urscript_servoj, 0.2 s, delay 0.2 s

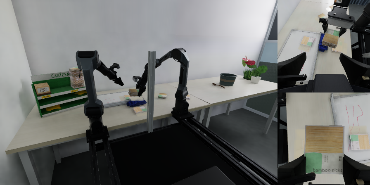R joints 30 94 -54 32 44 -76, 247 -63 119, 5 41 -91, 99 -12 0, 69. L joints -15 86 -58 -48 58 86, 270 83 220, 14 -67 -73, -99 -16 -4, 99. Camera -714 328 519, 86 -36 -36, -38 -93 1
servoj([0.5275, 1.6353, -0.9425, 0.5524, 0.7708, -1.3193]) # right
rq_move(78) # right
servoj([-0.2633, 1.5086, -1.0160, -0.8443, 1.0171, 1.5091]) # left
rq_move(3) # left

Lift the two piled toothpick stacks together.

servoj([0.3839, 1.5424, -0.8975, 0.5943, 0.8835, -1.4903]) # right
rq_move(106) # right
servoj([-0.3317, 1.6108, -1.0812, -0.8443, 1.0884, 1.5882]) # left
rq_move(1) # left
